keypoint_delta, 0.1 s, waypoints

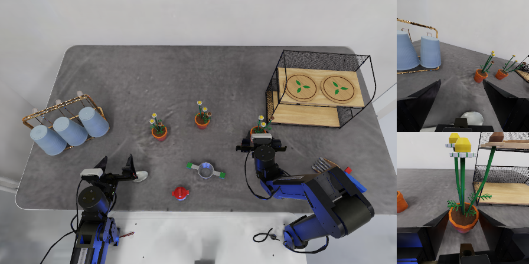R 220 829 364, 5 39 92, 100 -2 -5, 60. L -280 771 248, 9 26 96, 96 -27 -1, 94. Camera 887, -1 91 41, 100 1 0

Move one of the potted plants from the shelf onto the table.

R499497501540492501458496505 L500500500
